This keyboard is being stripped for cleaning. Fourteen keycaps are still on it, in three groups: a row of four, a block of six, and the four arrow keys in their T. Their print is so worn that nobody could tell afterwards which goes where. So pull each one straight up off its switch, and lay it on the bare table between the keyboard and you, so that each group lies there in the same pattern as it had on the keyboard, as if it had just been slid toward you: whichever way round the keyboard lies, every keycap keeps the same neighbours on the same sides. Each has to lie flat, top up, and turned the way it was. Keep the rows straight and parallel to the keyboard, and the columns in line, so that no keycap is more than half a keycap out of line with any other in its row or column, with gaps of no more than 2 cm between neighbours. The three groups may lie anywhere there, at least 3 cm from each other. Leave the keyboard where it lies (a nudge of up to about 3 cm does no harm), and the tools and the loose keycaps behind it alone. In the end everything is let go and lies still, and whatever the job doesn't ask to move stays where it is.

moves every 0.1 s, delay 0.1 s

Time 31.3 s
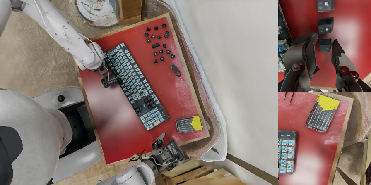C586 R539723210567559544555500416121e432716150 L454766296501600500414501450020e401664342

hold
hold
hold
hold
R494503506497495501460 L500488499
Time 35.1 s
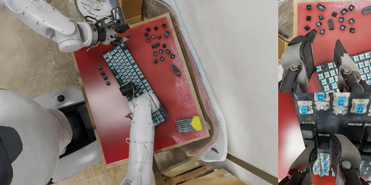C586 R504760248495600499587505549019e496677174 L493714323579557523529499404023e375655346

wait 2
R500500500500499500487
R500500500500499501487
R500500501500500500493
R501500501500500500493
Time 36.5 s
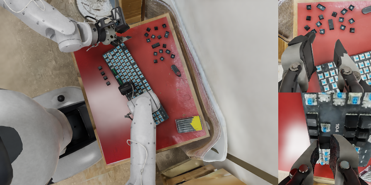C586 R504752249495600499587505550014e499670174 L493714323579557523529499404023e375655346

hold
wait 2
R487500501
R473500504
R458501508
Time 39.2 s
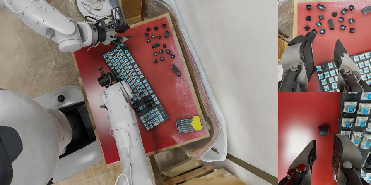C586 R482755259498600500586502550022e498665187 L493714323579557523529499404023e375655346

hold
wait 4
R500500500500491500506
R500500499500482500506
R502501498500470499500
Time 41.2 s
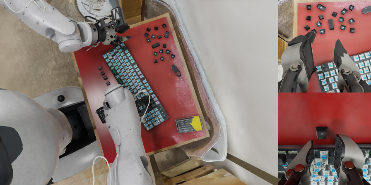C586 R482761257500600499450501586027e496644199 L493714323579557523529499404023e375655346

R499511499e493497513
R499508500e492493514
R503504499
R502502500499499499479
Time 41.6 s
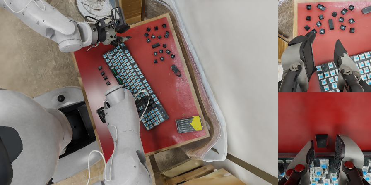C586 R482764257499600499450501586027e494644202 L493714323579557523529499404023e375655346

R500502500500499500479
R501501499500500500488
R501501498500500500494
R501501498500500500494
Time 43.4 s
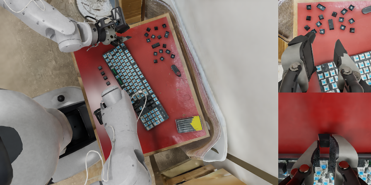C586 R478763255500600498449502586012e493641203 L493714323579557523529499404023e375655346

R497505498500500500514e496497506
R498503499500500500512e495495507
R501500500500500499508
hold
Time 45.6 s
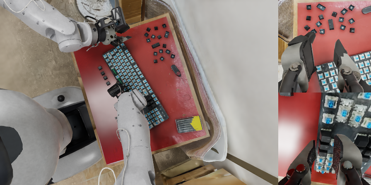C586 R496755250500600500582500557023e499640191 L493714323579557523529499404023e375655346

R501501501500503501500
hold
hold
hold
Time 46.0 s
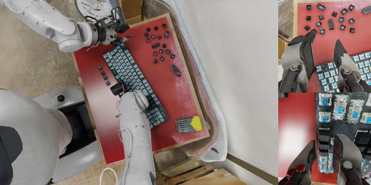C586 R497755251499600500584501555023e500642190 L493714323579557523529499404023e375655346

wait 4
R500508500
R500516500
R499514499
R499508499
R500503500500500499483
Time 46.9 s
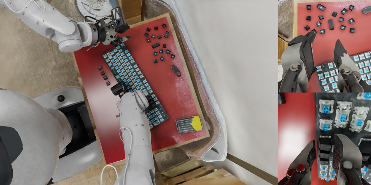C586 R496760251498600501584501554023e499645191 L493714323579557523529499404023e375655346

R500502500500500499483
R500501499500500500491
R500501499500500500493
R500501500500500500493
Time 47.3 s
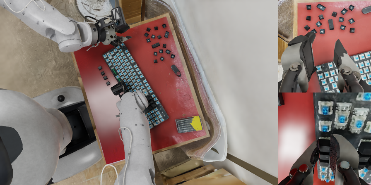C586 R497760251499600501584500554014e499644191 L493714323579557523529499404023e375655346

R500501500500500500493
R500496500
R501491500
R500481500
R501473500
R501481501
R502492502e502499495
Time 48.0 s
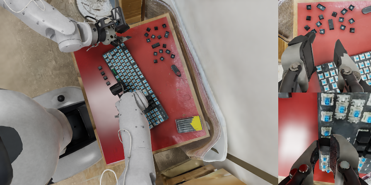C586 R496753251499600501584501554014e500641189 L493714323579557523529499404023e375655346

R501498500e502503496
hold
hold
hold
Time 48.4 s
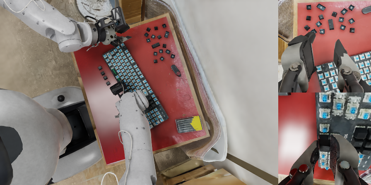C586 R496752251499600501584501554014e500640189 L493714323579557523529499404023e375655346

hold
R485499504
R470499507
R453500510500501500490
R447501510
R444505511500500501490e493516517
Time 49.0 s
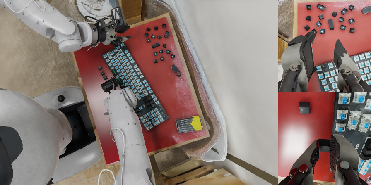C586 R484752253500600501586499552014e499642192 L493714323579557523529499404023e375655346

R446509511500501500490e491522518
R462523507
R478534503
R494528500
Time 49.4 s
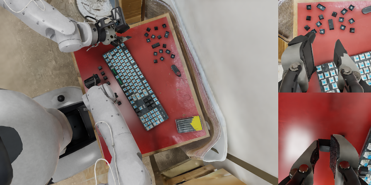C586 R467760257500600501586499551014e495649199 L493714323579557523529499404023e375655346

R497517499
R500508500500500500514
R500504499500500500506
hold
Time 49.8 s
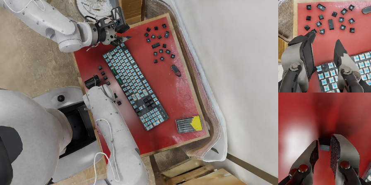C586 R466764257500600501586500551022e494653201 L493714323579557523529499404023e375655346

hold
hold
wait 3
R501486500
R502472499
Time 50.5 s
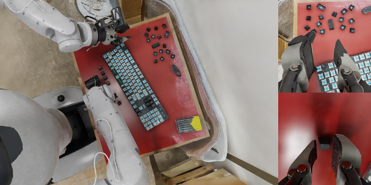C586 R466763256500600500586500551020e495652200 L493714323579557523529499404023e375655346

R520470496
R537476491501499500500
R548487487
R551494486500499500500e512497470
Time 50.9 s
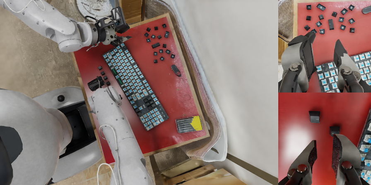C586 R476754254499600501585500553020e498646193 L493714323579557523529499404023e375655346

R552500484e511502472
R550503485
R538505487500500500500
R529504490
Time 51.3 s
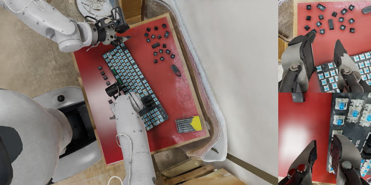C586 R495755248499600501584501554020e501646185 L493714323579557523529499404023e375655346

R515502495
R506500498
hold
hold
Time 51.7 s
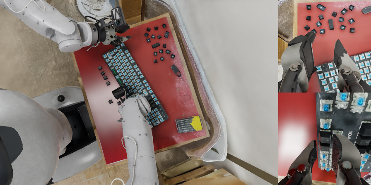C586 R499756247499600501584500554020e502646183 L493714323579557523529499404023e375655346

R501507500
R501514500
R499513499
R498508499
R500503500500500500486
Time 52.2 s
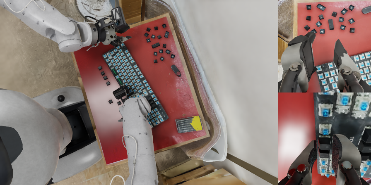C586 R499760246499600501584500554020e502648184 L493714323579557523529499404023e375655346

R500501500500500500486
R500500500500500500492
R500500500500500500492
R500500500500500500492
R500496501
R501491501
R501480501
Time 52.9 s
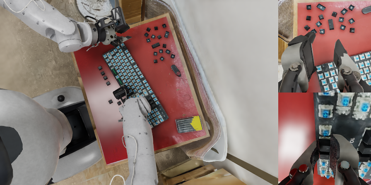C586 R499759246499600501584501554015e502647183 L493714323579557523529499404023e375655346

R500472501
R501481501
R502492501e501500495
Re501503496
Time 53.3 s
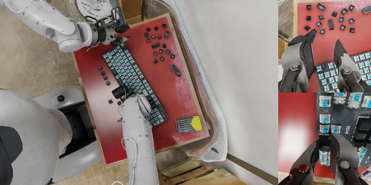C586 R499752246499600501584500554015e502644182 L493714323579557523529499404023e375655346

hold
hold
hold
R484500502
R470500504
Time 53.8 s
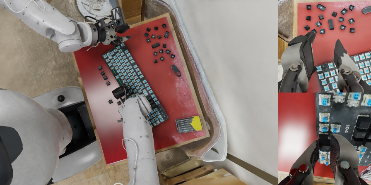C586 R498752247500600501585500553015e502645182 L493714323579557523529499404023e375655346

R454500507500501500490
R448500508
R445506508500500501490e495517516
R448512508e493524517
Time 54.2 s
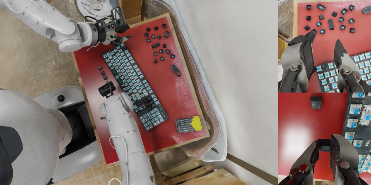C586 R479753250501600501586499551015e501648187 L493714323579557523529499404023e375655346

R464525505500501501490
R481534502
R495528499
R498517498
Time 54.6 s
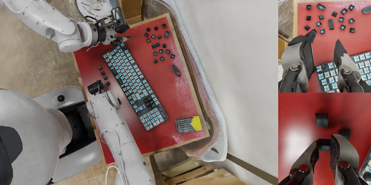C586 R470763251500600501586500551015e498656191 L493714323579557523529499404023e375655346

R500507500500500500514
R499503499500500500505
hold
hold
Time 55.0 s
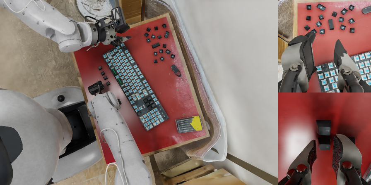C586 R470765251500600501586500551021e498657192 L493714323579557523529499404023e375655346

hold
hold
R501487500
R502473500
R519469498
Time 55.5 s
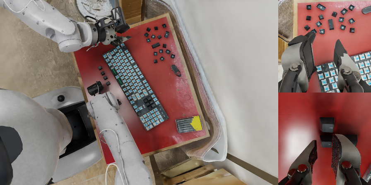C586 R469760250499600501586500551019e499655190 L493714323579557523529499404023e375655346

R535473493
R547485488
R550494487e508497471
R552501486e506502473
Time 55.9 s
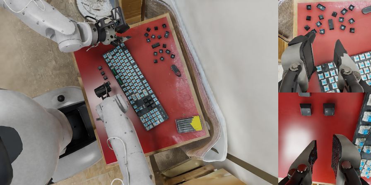C586 R482754247499600501585500552019e502649183 L493714323579557523529499404023e375655346

R550503486
R539504489
R530504491499502500500
R516502496
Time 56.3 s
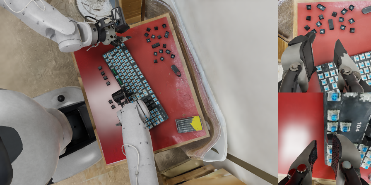C586 R500756242499600501586501551019e503650176 L493714323579557523529499404023e375655346

R507500498
hold
hold
R501507500
R501515500
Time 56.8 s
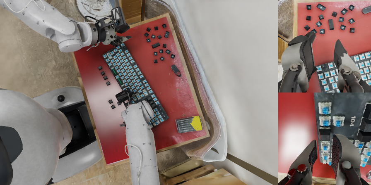C586 R502756242499600501586500550019e503650175 L493714323579557523529499404023e375655346

R500514499
R499508499
R500503500500500500487
R500501500500500500487
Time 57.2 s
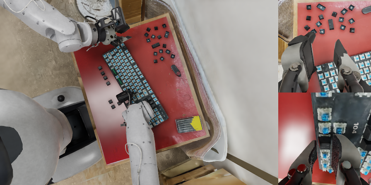C586 R502760241499600501586501550015e503652176 L493714323579557523529499404023e375655346

R500500500500500500492
R500500500500500500492
R500500500500500500492
R501496500
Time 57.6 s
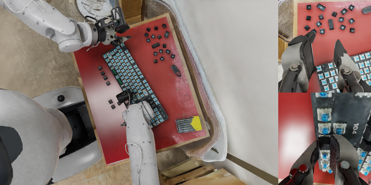C586 R502760241499600501586501550015e503652176 L493714323579557523529499404023e375655346

R501491501
R501481501
R501472501
R501480501
R502492501e501500494
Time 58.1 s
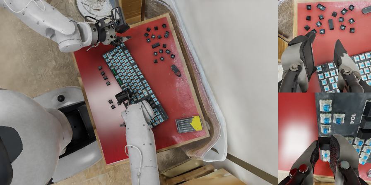C586 R501753241499600501586501550015e504649174 L493714323579557523529499404023e375655346

Re500504496
hold
hold
hold
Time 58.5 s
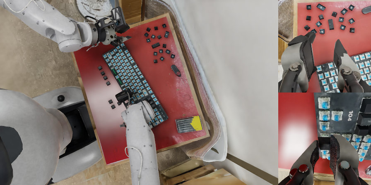C586 R502752241499600501586501550015e504649174 L493714323579557523529499404023e375655346

R486499502
R472499503
R456500504
R449500505
R447507505
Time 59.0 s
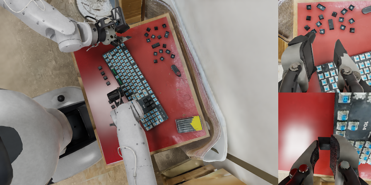C586 R490752242500600501587500549015e503650176 L493714323579557523529499404023e375655346

R450514505501498500490e495524514
R468526502e494529510
R481534500
R495526499
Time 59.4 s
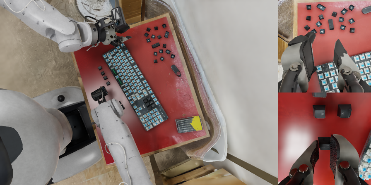C586 R475759244500600502586499551015e502657180 L493714323579557523529499404023e375655346

R497515498
R500507500500500500514
R500504500500500500505
hold
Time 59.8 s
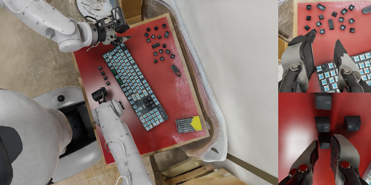C586 R474765244500600502586499551022e501661182 L493714323579557523529499404023e375655346

hold
hold
hold
R502483500
R504466501
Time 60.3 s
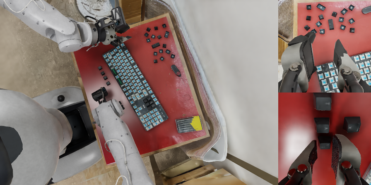C586 R474763243499600501586500551019e501660181 L493714323579557523529499404023e375655346

R526467513500499499500
R545479521
R556489524501500499500e500500501
R556495525e498507505
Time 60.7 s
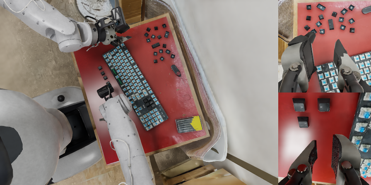C586 R485754248499600500585500553019e502655181 L493714323579557523529499404023e375655346

R555500523500501500500
R555501524
R544501521501500500500
R534501516
